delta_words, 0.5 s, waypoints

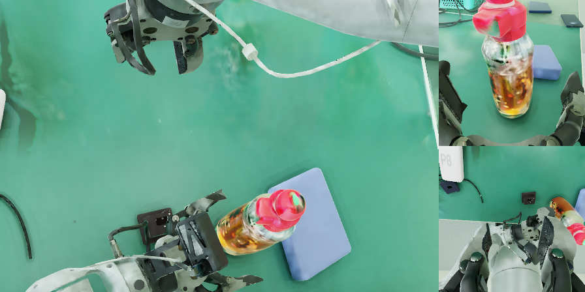R 116 548 266, 2 100 0, 98 -2 19, 56. L 292 737 108, 90 1 44, 44 0 -90, 111. Camera 852, 32 90 28, 94 -33 0

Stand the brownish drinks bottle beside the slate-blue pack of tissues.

R right 0 tipaway 0 open 1 L left 33 up 31 near 17 tipaway 0 open 1
